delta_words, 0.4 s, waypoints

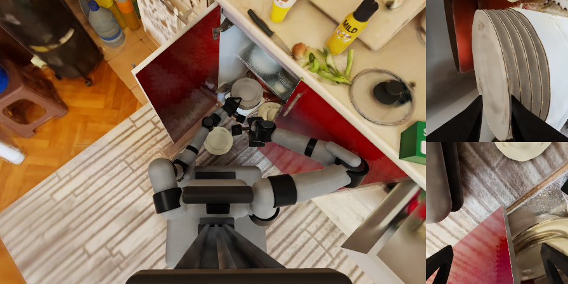R 189 1024 344, 0 100 0, -2 0 100, 89. L 143 1155 594, 66 35 66, -24 94 -25, 27. Camera 1354, 0 96 29, 100 0 0

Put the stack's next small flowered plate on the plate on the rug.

R left 1 up 1 away 2 L left 1 up 7 away 4 tipaway 1 tipright 1 open 1
